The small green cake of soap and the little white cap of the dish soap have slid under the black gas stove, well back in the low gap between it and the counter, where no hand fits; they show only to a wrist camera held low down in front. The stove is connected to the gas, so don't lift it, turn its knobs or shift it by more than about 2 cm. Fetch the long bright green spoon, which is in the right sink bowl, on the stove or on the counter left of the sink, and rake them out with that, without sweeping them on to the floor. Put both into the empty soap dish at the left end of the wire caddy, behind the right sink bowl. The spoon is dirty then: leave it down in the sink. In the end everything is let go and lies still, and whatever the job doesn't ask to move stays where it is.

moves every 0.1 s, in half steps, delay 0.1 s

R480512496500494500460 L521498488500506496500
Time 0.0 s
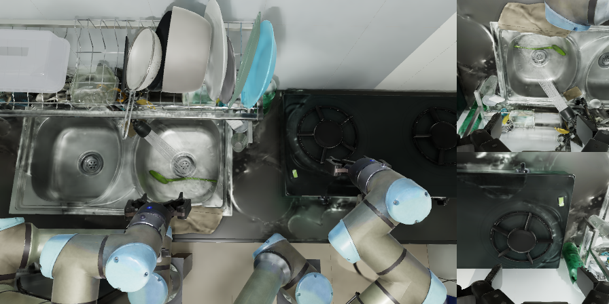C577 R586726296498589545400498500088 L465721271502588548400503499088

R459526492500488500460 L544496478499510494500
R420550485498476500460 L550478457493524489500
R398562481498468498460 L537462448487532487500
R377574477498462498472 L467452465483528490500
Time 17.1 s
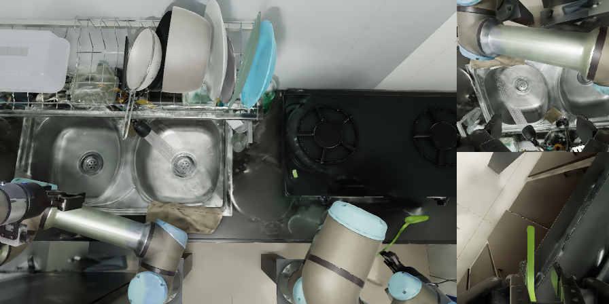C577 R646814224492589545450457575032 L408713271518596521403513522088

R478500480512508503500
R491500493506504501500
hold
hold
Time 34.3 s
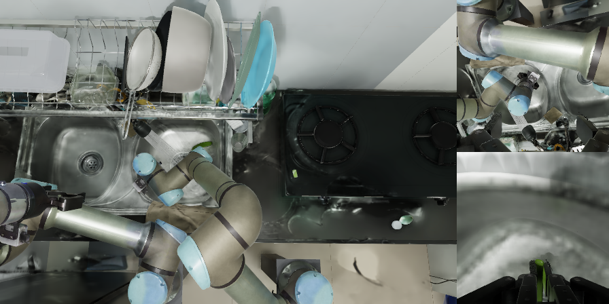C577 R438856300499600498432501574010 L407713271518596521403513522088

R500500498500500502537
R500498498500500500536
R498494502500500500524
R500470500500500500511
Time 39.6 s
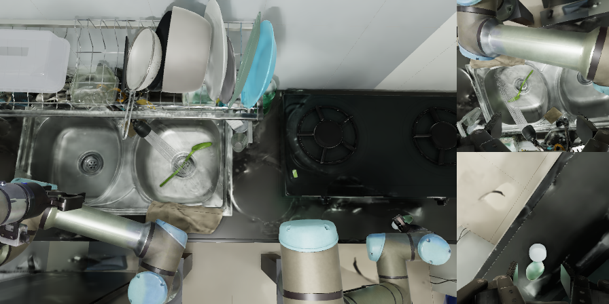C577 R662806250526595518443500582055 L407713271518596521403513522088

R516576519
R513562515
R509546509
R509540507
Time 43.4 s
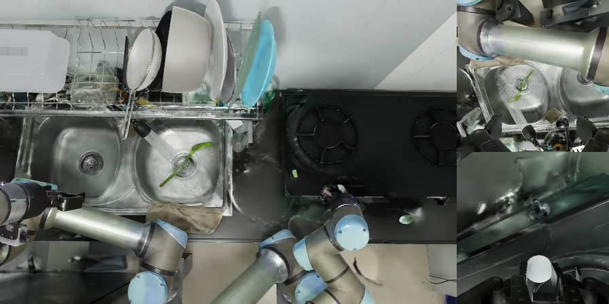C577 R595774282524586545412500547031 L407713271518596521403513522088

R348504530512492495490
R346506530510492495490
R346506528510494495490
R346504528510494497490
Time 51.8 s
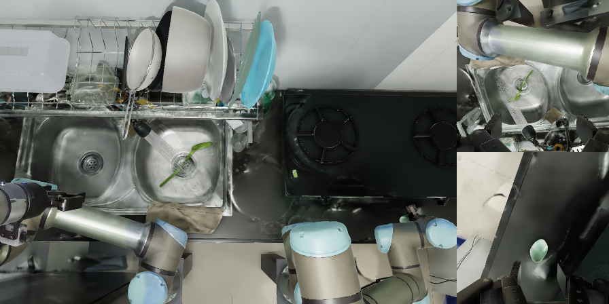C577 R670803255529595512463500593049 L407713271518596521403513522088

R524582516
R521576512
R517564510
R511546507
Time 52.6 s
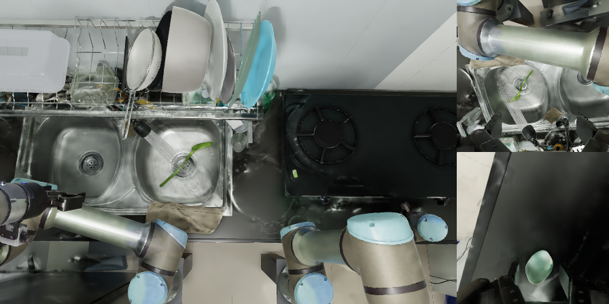C577 R676822259529595512463500593052 L407713271518596521403513522088

hold
hold
R500502500500500500460
R500502500500500500460
R500502500500500500460
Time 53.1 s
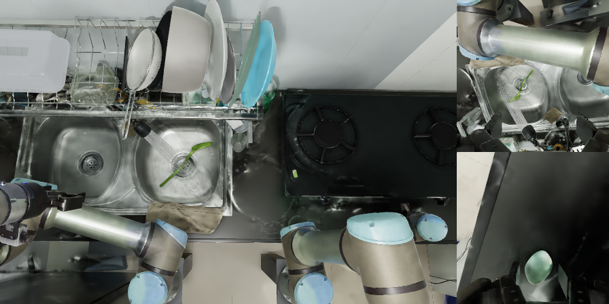C577 R676822259529595512463500593041 L407713271518596521403513522088

R500500500500500500468
R498500500500500502470
R498500500500500502470
R500500500500500500470
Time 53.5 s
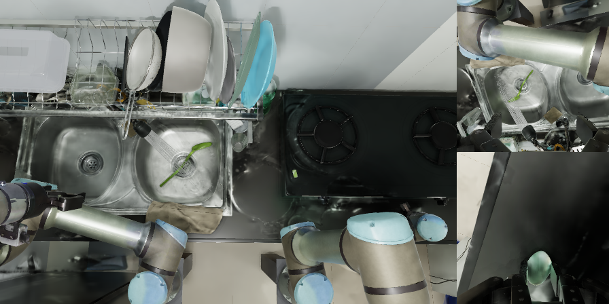C577 R676822259529595512463500593030 L407713271518596521403513522088

hold
hold
hold
hold
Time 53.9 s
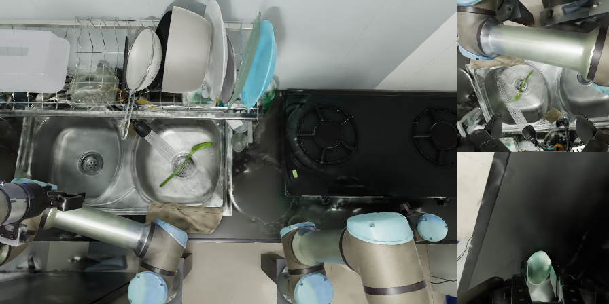C577 R676822259529595512463500593030 L407713271518596521403513522088

R492476497
R483452494
R471404491
R461376490500496500472
R436362502502484498473
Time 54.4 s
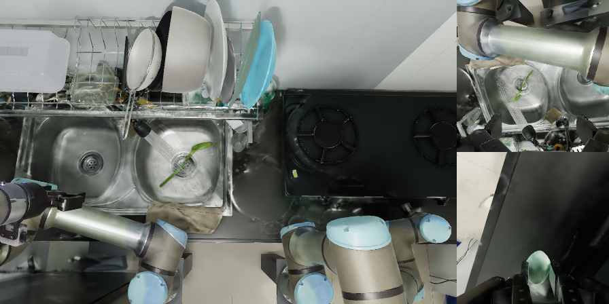C577 R672812258528595511463500593028 L407713271518596521403513522088

R415372516504474496473
R389400538507460491490
R376418552509452489490
R367434559509446489490
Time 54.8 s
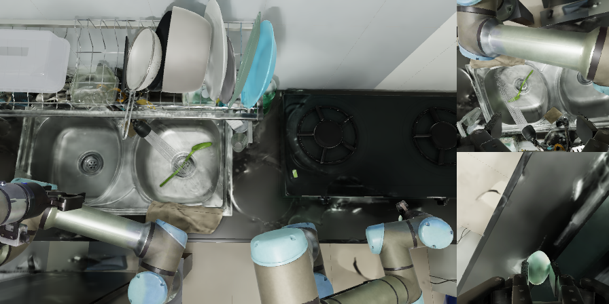C577 R656790261528594519447499585028 L407713271518596521403513522088

R365436559507446489490
R361446557507452491490
R358452555509458491490
R352464550511466491490
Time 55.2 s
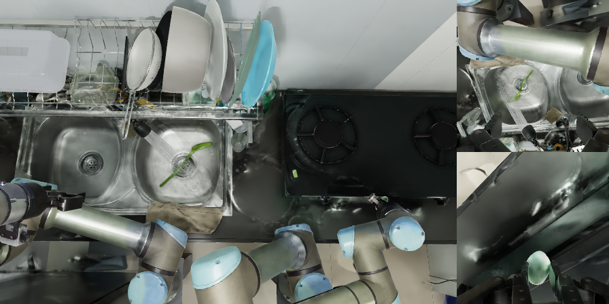C577 R631779272525591532423499563028 L407713271518596521403513522088

R350470546511470491490
R347484540511478493490
R347490536510484495490
R344498532512490495490
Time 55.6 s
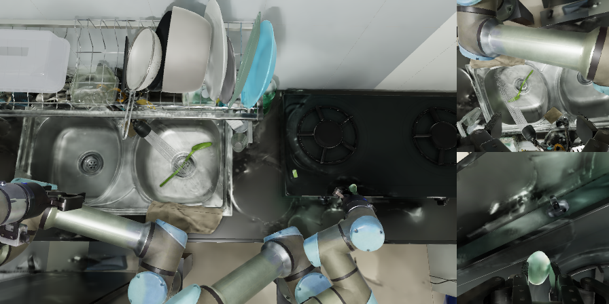C577 R603775280523587543413499549027 L407713271518596521403513522088

R344498532511492493490
R344500532511492493490
R344502532512492495490
R344504531512492495490
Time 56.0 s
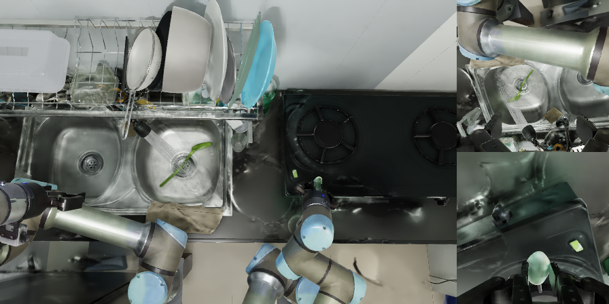C577 R575775286524583550410500544027 L407713271518596521403513522088

R342504531512494495490
R342502533512494495490
R344500532512494495490
R342500533512492495490
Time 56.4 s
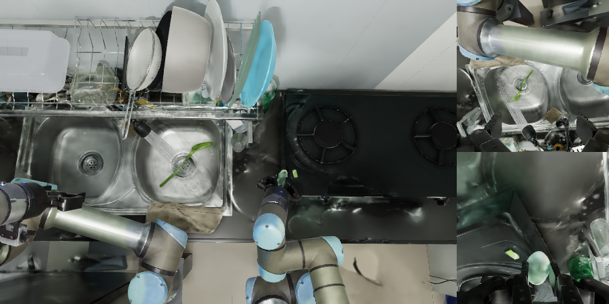C577 R547775291524579556408499540027 L407713271518596521403513522088

R342500533512492495490
R345502538514492497490
R345502542514494497490
R353504562512494495490
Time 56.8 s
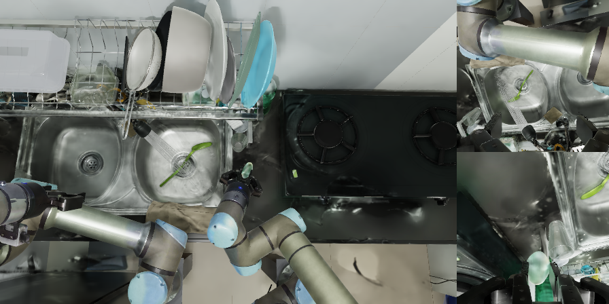C577 R519776297524574563407500536027 L407713271518596521403513522088

R358506575512494495490
R379510600510492497490
R390510613510494497490
R416512632508494497490
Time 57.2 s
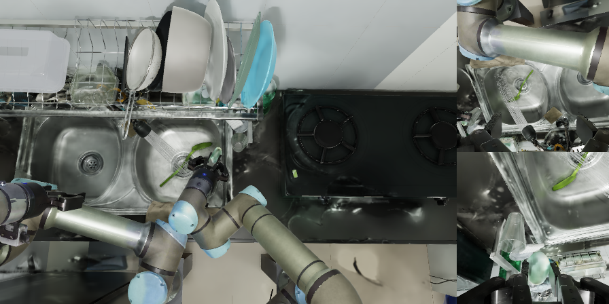C577 R494777312523569569405500532027 L407713271518596521403513522088

R429514641508496497490
R449516647506496499490
R454516653506496499490
R462516654506496499490
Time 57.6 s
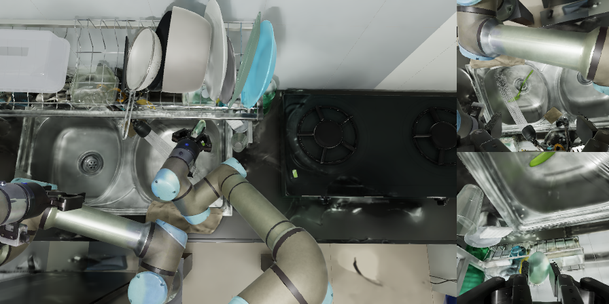C577 R482780337522565572404500529027 L407713271518596521403513522088

R460516654506496497490
R472534635500496500490
R481552616496498500490
R495566579492498503490
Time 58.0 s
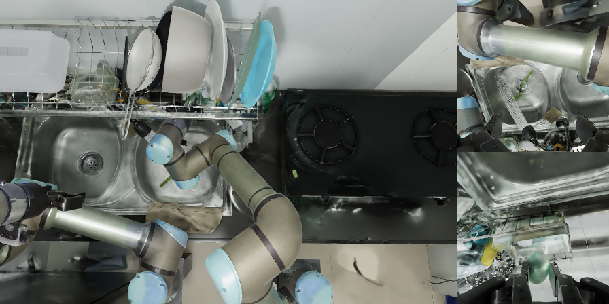C577 R476784364521564574404500527027 L407713271518596521403513522088

R499566558494500503490
R503556532
R500544524
R499522512
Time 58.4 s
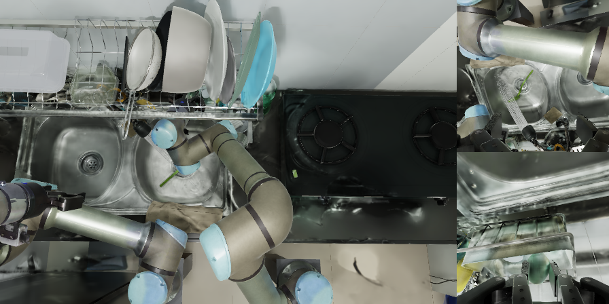C577 R476796373520567572404500527027 L407713271518596521403513522088

R501510506
hold
hold
hold
R500498502500500500517
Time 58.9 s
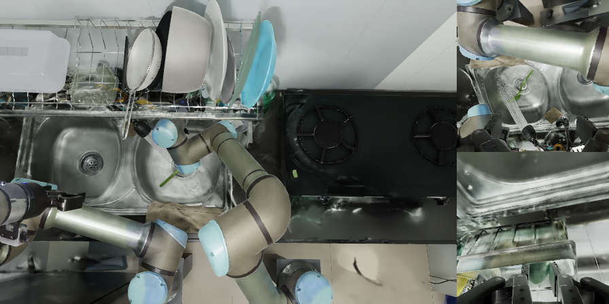C577 R476798374520567572404500527027 L407713271518596521403513522088

R500498502500500500517
R500498500500500500517
R500498500500500500509
R499476488
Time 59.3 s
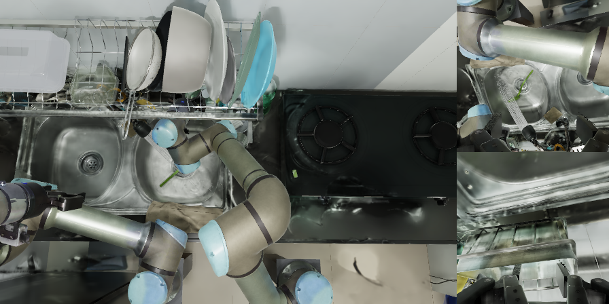C577 R476798375520567572404500527044 L407713271518596521403513522088

R500454476
R500420438504500498500
R500406410510500497500
R506420389506500499500
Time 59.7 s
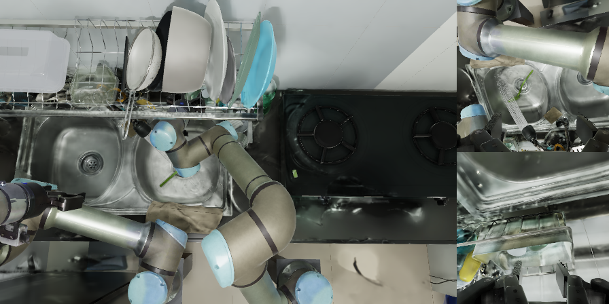C577 R476789368520566573404500527044 L407713271518596521403513522088

R512446390498500502500
R516472412492500503500
R510480435
R505492469
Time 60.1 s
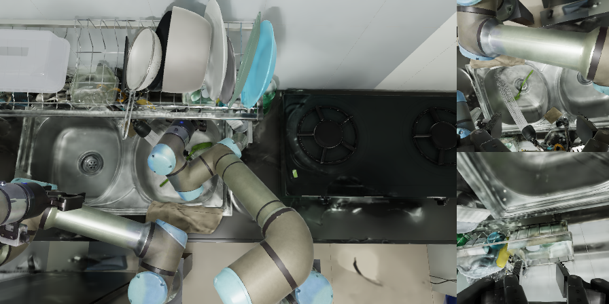C577 R478779350520566572404500527044 L407713271518596521403513522088

R501496486
hold
hold
hold
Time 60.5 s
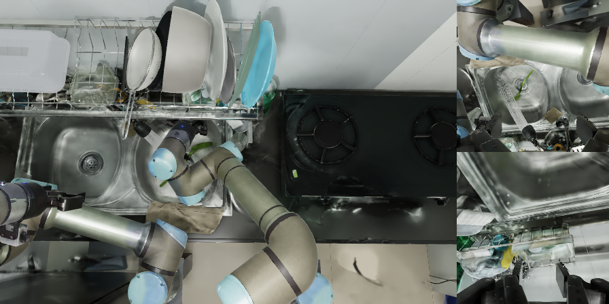C577 R478779348520567572404500526044 L407713271518596521403513522088

hold
hold
hold
hold
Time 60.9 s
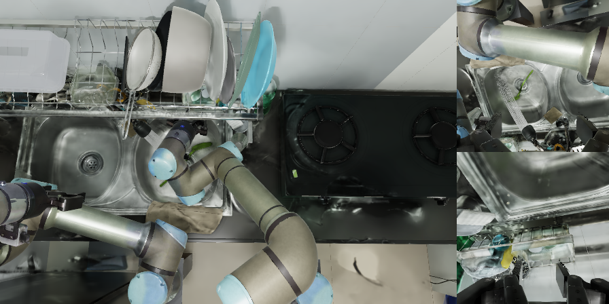C577 R478779348520567572404500526044 L407713271518596521403513522088

hold
hold
hold
hold
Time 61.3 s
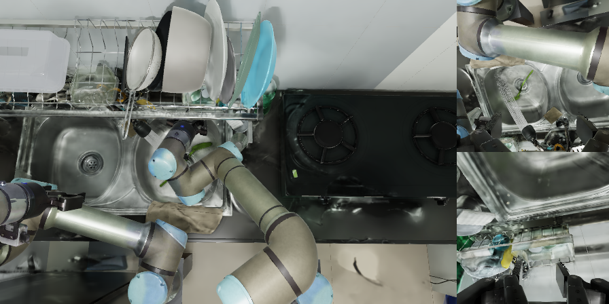C577 R478779348520567572404500526044 L407713271518596521403513522088

hold
hold
hold
hold
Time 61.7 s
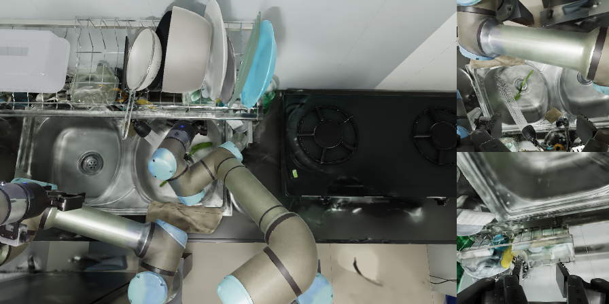C577 R478779348520567572404500526044 L407713271518596521403513522088

done
